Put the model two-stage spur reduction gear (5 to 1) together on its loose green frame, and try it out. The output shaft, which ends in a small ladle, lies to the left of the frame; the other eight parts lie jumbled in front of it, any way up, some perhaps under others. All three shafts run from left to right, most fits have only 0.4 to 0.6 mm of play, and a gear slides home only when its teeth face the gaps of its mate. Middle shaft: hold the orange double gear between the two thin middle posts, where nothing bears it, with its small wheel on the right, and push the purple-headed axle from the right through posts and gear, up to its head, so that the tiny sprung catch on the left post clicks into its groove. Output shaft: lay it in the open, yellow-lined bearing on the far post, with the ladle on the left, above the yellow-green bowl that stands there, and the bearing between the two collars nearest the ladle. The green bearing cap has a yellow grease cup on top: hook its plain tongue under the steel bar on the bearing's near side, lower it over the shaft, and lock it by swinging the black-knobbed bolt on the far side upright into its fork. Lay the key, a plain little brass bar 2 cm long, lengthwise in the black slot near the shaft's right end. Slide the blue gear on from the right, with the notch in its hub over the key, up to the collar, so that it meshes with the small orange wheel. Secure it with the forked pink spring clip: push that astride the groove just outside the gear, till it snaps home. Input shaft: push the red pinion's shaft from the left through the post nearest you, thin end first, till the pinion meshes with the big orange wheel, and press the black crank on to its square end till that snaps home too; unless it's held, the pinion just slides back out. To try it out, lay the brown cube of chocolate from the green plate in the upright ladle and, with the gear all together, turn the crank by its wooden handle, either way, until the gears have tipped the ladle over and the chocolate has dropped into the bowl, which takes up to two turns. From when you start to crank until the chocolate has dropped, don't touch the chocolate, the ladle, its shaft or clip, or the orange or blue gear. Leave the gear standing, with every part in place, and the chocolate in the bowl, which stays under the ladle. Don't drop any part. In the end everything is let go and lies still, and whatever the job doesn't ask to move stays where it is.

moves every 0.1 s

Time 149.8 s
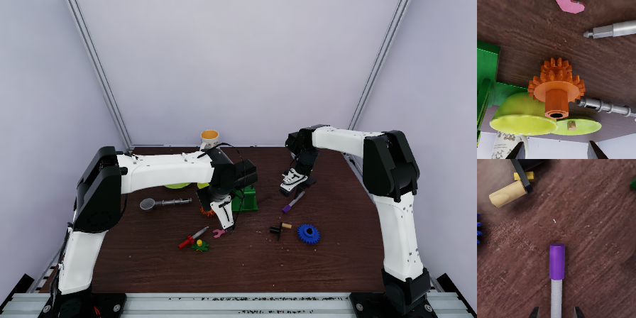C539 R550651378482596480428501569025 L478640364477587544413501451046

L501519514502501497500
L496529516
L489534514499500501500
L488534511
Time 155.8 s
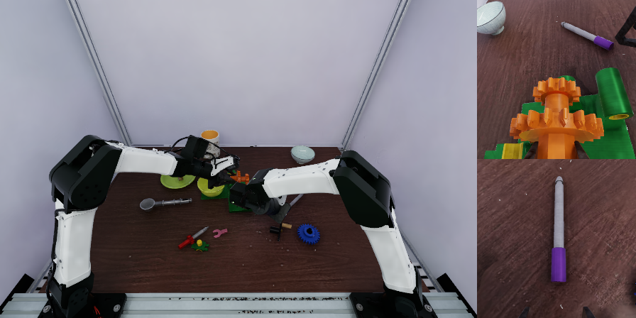C539 R540653367547573551572502431037 L498639389582553520507526404025

L509486499502503493490
L509486499502503493490
L509486498502503493490
L508487499502502494490
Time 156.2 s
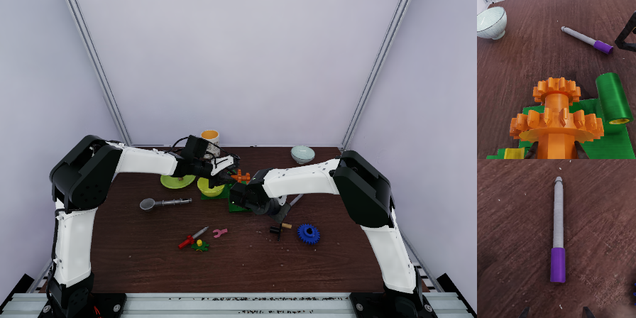C539 R540653367547573550572501431037 L499637389584551519507526404025

L506490499501502496490
L504493499
L503496498
L502497499
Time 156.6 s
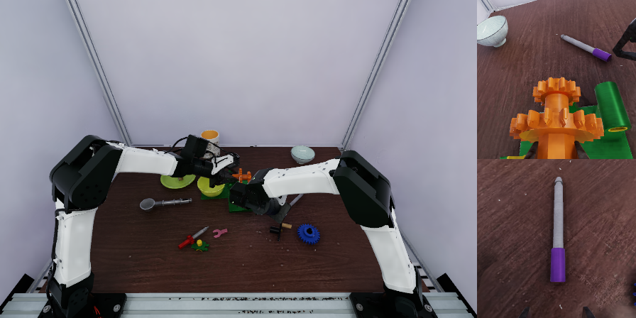C539 R540653367547573550572501431037 L500636389586548518506526404025

L501497500
L500497501
L500498501
L500498501
L500497501
L500498501
L500498501
L500498501
L500498501
L500498501
R500505505501500501500 L500498501
R500510509502500502500 L500498501
R505519514 L500498501
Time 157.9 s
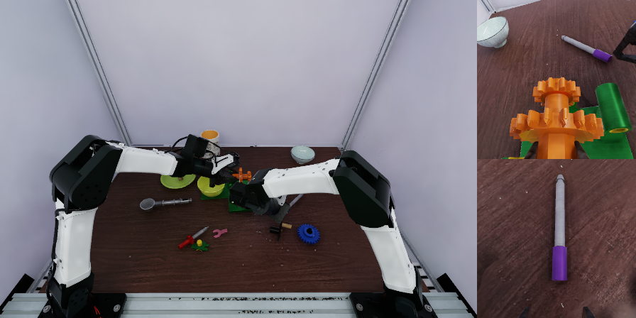C539 R539654367546573551572502431037 L500635389586548518506526404025

R510527517502501500500
R517530517
R519528516
R516521512501500498500
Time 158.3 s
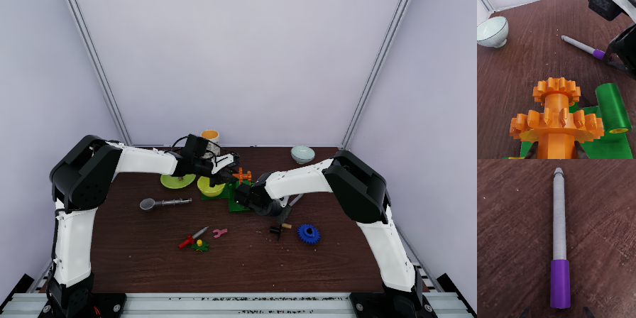C539 R544662371547573549571501429037 L500635389586548518506526404025

R512515511
R508510509
R508509506
R508506504
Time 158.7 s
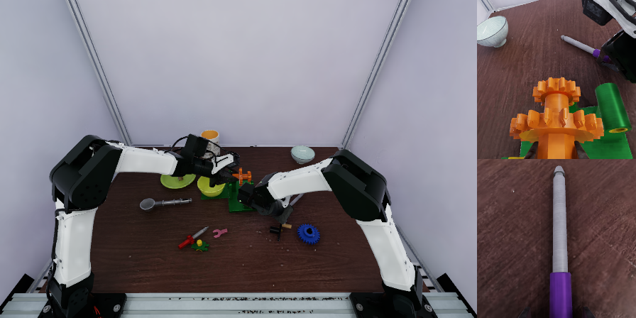C539 R545664372547574549571501430037 L500636389586548518506526404025

R507505503
R506504503
R506503502
R506502502
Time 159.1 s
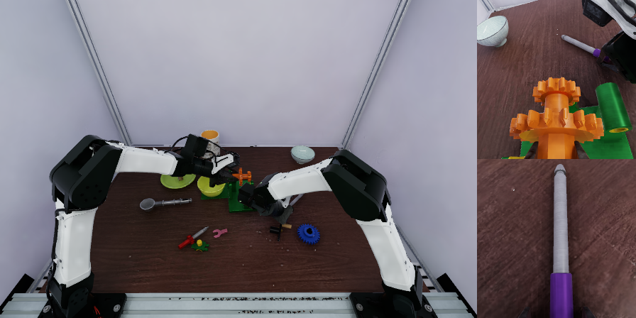C539 R545665373546574549571502430037 L500636389585549519506526404025

R506502502
R506501502
R504500503
R502500502
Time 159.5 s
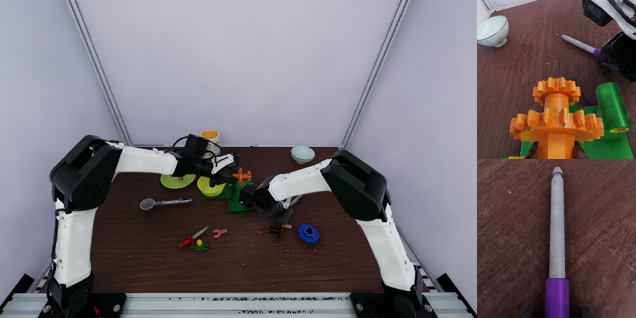C539 R546665373548572550572501430037 L500636389585549519506526404025

R501500502
hold
hold
hold
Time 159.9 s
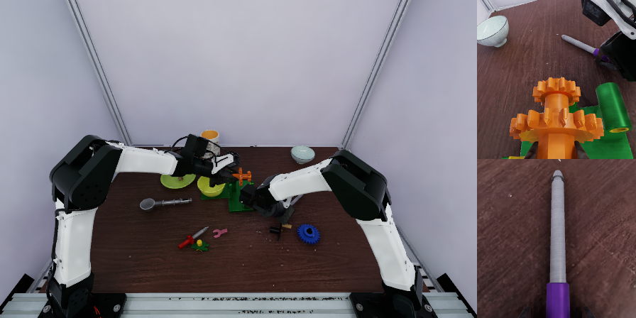C539 R547665373548572550571502430037 L500636389585549519506526404025

hold
hold
R499500499499500500471
R499500499499500500471
R499500499499500500481
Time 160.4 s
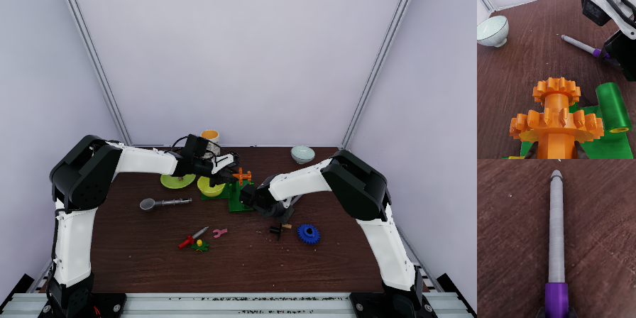C539 R547665373548572550571502430016 L500636389585549519506526404025

R500500499499500500493
R500500499499500500493
R500500499499500500493
R500499499
R500499498
R502494497498500498490
R504488495497500497490
R506475491493498496490
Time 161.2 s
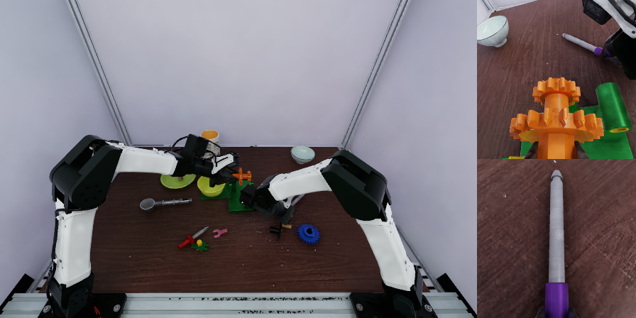C539 R548665372550572549571498430016 L500636389585549519506526404025

R506463488489496495490
R511447479476488495490
R516432470465481495490
R523423463453470499490
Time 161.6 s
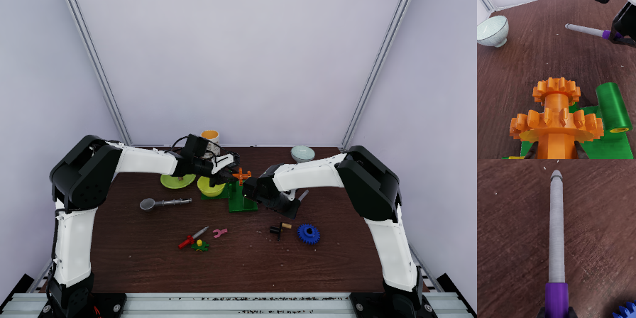C539 R551653367550578537578479441016 L500636389585549519506526404025

R528421457445463501490
R527430459443454508490
R522438461442448514490
R512451473449441523490
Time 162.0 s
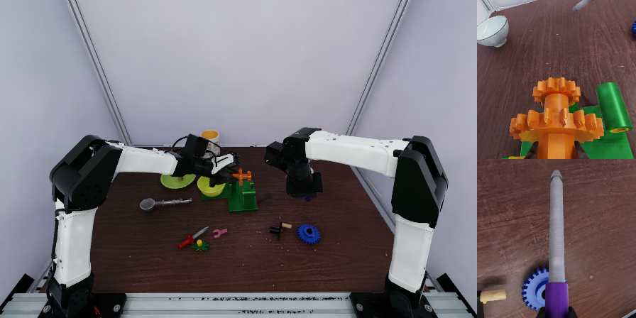C539 R559632361534594510594467487016 L500636389585549519506526404025

R502458483456437532490
R494469497468434540490
R487475507476432547490
R484485515486432552490
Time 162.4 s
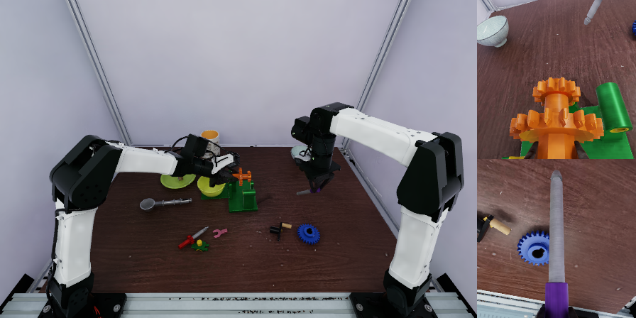C539 R563624363504599487590502543016 L500636389585549519506526404025

R481492522492432556490
R479507530500435558490
R476516538507438562490
R475524546515447560490
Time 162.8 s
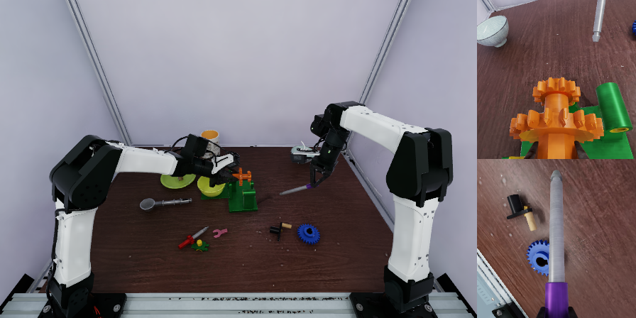C539 R563630372470591471547540578016 L500636389585549519506526404025

R473527554522456558490
R473525554525468550490
R473521550526476543490
R474513541522484534490
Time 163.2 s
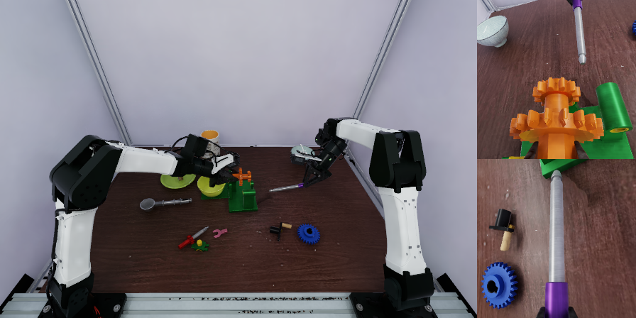C539 R561644385445578469505540592016 L500636389585549519506526404025

R475508535519490528490
R474501526514494521490
R473496518510497516490
R473491511507499513490
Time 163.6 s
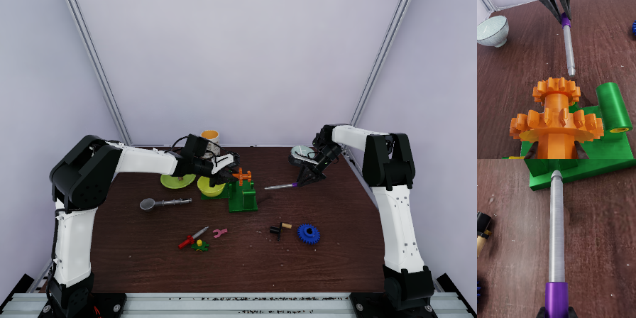C539 R557649391438573473494531595016 L500636389585549519506526404025

R472487508506499511490
R473487504504499510490
R475487502502500509490
R480487503502501509490
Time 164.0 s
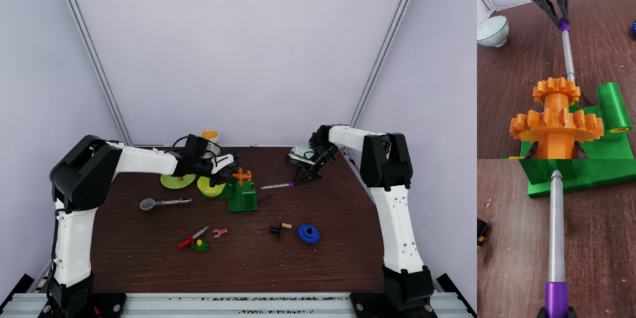C539 R554649392437573473491528596016 L500636389585549519506526404025

R484487504501501509490
R485487503501502508490
R486486503501502508490
R486487503501502508490
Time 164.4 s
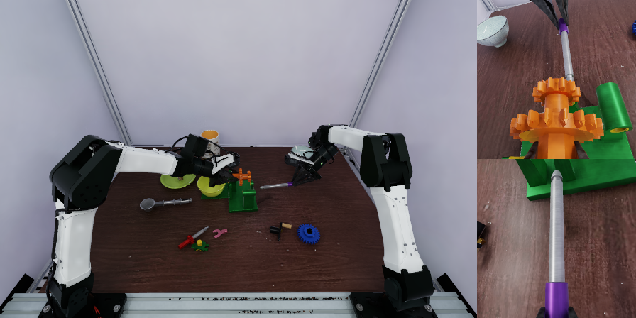C539 R553649392436573474492527596016 L500636389585549519506526404025

R487487502501501508490
R489488501501501507490
R492490501501500505490
R496493501
